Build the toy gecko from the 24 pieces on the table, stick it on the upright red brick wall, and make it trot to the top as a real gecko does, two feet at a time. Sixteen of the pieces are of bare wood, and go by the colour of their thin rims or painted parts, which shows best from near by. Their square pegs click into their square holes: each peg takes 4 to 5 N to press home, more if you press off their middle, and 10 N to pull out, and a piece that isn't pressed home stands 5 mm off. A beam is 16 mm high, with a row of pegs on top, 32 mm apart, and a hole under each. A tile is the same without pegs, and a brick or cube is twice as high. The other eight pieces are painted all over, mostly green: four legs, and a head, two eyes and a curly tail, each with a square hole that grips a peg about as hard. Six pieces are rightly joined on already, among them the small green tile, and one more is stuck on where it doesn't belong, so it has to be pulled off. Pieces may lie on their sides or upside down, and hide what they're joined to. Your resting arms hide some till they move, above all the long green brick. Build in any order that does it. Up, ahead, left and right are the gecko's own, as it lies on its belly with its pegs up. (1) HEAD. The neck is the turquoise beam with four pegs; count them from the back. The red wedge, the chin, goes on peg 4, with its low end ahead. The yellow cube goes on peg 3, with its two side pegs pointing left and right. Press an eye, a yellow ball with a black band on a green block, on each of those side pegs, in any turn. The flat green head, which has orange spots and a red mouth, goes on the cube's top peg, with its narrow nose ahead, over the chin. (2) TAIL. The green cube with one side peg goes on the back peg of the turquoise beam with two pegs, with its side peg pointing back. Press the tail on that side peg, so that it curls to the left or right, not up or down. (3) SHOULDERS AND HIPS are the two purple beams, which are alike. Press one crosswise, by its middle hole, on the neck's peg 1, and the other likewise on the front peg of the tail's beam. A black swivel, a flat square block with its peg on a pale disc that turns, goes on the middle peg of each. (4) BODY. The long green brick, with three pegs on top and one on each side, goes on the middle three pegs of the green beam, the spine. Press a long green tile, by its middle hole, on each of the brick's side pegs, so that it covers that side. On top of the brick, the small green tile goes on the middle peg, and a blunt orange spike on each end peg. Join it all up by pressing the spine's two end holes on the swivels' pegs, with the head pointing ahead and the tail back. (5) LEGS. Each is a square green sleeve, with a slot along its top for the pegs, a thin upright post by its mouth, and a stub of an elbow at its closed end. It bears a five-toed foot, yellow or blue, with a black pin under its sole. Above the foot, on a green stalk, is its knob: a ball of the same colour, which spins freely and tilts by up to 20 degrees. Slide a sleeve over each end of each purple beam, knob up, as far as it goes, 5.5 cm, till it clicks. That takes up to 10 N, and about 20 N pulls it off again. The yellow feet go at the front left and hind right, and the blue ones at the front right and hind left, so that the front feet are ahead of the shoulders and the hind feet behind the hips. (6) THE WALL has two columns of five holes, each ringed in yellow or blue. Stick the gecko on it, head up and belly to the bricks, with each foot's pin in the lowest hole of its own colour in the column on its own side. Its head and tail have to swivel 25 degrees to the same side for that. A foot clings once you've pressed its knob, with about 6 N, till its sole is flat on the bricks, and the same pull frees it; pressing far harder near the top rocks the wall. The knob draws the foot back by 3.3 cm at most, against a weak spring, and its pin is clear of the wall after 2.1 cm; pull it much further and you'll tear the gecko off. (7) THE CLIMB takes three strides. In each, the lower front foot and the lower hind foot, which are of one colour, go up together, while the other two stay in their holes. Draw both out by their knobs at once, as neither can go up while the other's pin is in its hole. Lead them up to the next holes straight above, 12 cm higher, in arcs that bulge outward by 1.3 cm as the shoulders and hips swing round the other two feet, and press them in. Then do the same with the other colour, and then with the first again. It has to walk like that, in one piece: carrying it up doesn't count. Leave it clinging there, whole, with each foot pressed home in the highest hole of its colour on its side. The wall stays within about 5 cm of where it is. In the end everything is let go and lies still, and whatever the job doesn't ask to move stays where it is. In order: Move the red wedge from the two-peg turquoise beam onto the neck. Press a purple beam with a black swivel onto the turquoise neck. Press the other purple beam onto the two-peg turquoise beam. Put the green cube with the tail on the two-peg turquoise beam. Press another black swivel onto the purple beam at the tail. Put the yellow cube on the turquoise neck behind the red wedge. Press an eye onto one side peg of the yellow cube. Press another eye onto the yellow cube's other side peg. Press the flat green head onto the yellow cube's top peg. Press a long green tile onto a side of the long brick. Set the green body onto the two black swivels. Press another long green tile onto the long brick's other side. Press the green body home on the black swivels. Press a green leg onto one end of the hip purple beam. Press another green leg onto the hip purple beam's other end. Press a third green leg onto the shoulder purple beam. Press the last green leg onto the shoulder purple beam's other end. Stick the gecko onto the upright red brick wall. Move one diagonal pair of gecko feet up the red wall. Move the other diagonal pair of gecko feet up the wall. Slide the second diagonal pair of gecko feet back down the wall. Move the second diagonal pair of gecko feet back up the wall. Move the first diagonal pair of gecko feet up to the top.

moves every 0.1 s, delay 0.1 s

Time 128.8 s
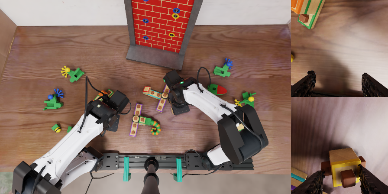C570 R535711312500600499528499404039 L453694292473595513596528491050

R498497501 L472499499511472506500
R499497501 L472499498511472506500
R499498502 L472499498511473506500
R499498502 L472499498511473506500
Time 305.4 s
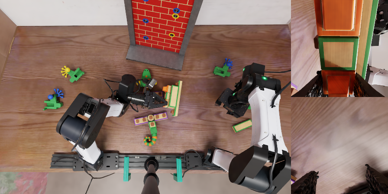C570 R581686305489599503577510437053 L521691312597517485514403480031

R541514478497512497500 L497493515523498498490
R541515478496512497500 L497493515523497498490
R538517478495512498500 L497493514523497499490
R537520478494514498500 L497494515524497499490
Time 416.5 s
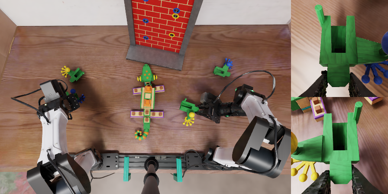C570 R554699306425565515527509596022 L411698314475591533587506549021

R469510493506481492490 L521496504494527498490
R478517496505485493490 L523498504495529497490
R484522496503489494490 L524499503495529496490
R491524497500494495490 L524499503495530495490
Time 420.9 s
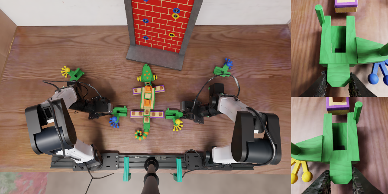C570 R540713304430571502503500600022 L457713309567574500496504400021

L510503490495498495490
L510504491495498495490
L510503491495498495490
L510503490495499495490
L510503490495499495490
L510503491496499495490
L510504491496499495490
L510503491495499495490
L510503490495499495490
L510503491496498495490
L510503492496499495490
L510503491495499495490
L510503491496499495490
R498500500 L511503491496499495490
R497499500 L513503490495499495490
R495499500500499501490 L514503490495499495490
R495499500 L515503489495499495490
R495500500 L515502489494499494490
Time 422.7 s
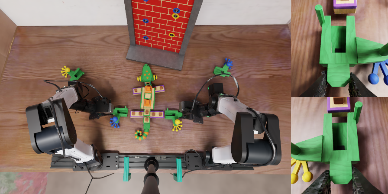C570 R540713304430571501502500600022 L458713309567574500496504400021

R495499500 L515502489494499494490
R496499500 L513502490495499494490
R497499500 L512502490495499495490
L511502490495499495490
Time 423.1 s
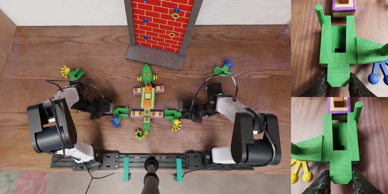C570 R539713305430571501501500600022 L459713309568573499495503400021

L510502490495499495490
L510503491495499495490
L510503491496499495490
L510502491496498495490
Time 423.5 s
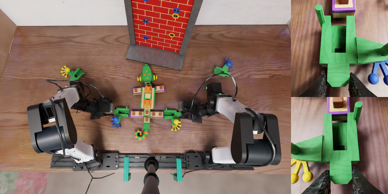C570 R538713305430571501502500600022 L459713309568573499495503400021

L510502491495498495490
L510502490495498495490
L510502491495499495490
L510502491496499495490
L509502491496499495490
L509502491496499495490
L510502491496499495490
R500501498 L510502491496499495490
R500502498499499500490 L509502491496499495490
R500502498 L509502491496499495490
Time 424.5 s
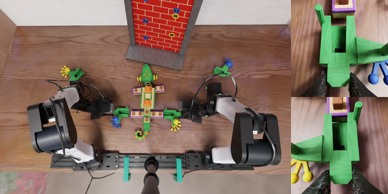C570 R538713305429571501502500600022 L459713309568573499495503400021

R501501499499499499490 L510502491496499495490
R501502498 L509502491496499496490
R501502499 L509502491496499495490
R501502499 L509502491496499495490
R501502499 L509502491496499496490
R499502499 L509502491496499496490
R497502500 L509502491496499496490
R496502500 L509502491496499495490
R496502501498500499490 L509502491496499495490
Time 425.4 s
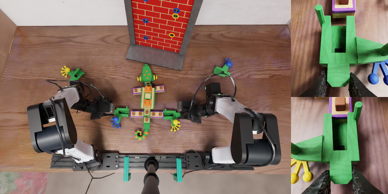C570 R537713304429571500500500600022 L460713308568573498495503400021

R496502501 L508502493496499496490
R495501502 L508502493496499496490
R497501502 L507502493496499497490
R499501502 L507502493496499497490
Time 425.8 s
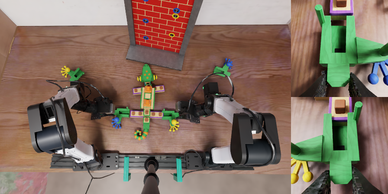C570 R536713304430571499500501600022 L460713308569572498495502400021

L507502493496499497490
L507502493497499497490
R500501502 L506502493497499497490
L506502493496499497490
L506502494497499497490
L506502494497499497490
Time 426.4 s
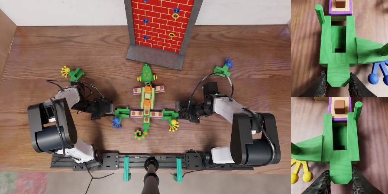C570 R535713304430571499500502600022 L460713308569572498495502400021

L506502494497499497490
L506502494497499497490
L506502494497499497490
L506502493496499497490
L506502493496499497490
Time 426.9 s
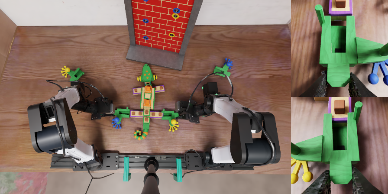C570 R535713304430571499500502600022 L460713308569572498495502400021

L506502495497499497490
L505502495498499497490
L505501495497499497490
L504501495497499498490
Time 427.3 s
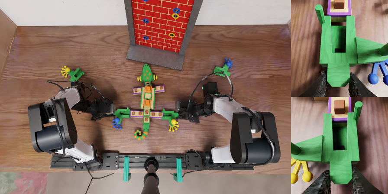C570 R535713304430571499501502600022 L461713307570572497495501400021

L504501496498499498490
L504502497
L504501496
L504501496498499498490
L504501496498499498490
L504501496498499498490
L504501496498499498490
L504501496498500498490
L503501497
L502501498
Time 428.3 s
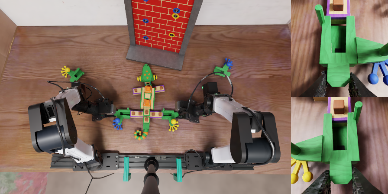C570 R535713304430571499500502600022 L461713307570571497496500400021

L502501499
L502501499
L501501499
L501501498
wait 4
L502500501501501499490
L503500502503502499490
L504500502
L505500501
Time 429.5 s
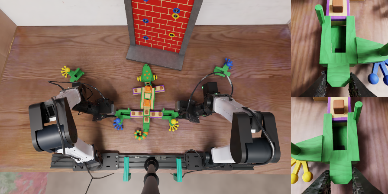C570 R535713304430571499500502600022 L462714307571570497495500400021

L506499501500501500490
L506499500
L505500500499501500490
L505500501
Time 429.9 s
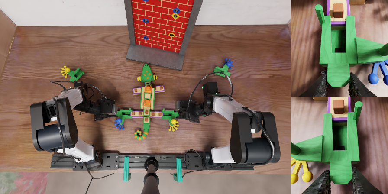C570 R535713305430571499500502600022 L464714307572569496494501400021

L503500501
hold
hold
hold
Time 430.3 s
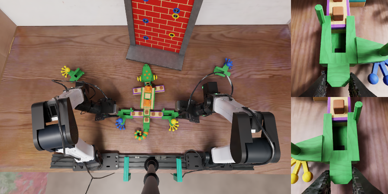C570 R535713305430571499500502600022 L465714307572569496494501400021

R495500499 L504500501
R491500500 L508500500
R487500499 L510499500501499501490
R486500497 L511499500
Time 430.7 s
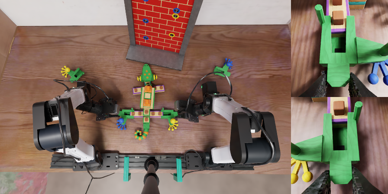C570 R534713305430571499500500600022 L467714307572569496494500400021

R487500496 L512499499
R487500495498502500490 L512499499
R487500493498502501490 L512498498501499502490
R486501492497502501490 L513498497
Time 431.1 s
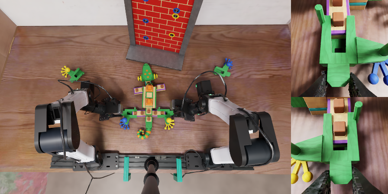C570 R530713306431572500500500600022 L470714307572570498496501400021

R483501493498501502490 L515499498
R482501493497501502490 L515499497
R478494492498499507490 L519494495500502496490
R476488492499497511490 L522489492500503491490
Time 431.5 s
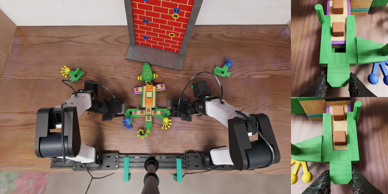C570 R526713307431572502501498600022 L473713308571571499497502400021

R474481491500495516490 L526484490499504487490
R467474492501492520490 L531478489499506482490
R469474491499492519490 L529479489500506483490
R472475490498492519490 L526480490500505484490
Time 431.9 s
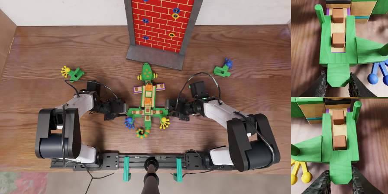C570 R525713308431572504501496600022 L475713308571570500498502400021

R478481490498494515490 L521484491500504487490
R482485490497496512490 L516488492500504490490
R485488490497497510490 L512490493500503492490
R485488490497496510490 L512490493501504492490
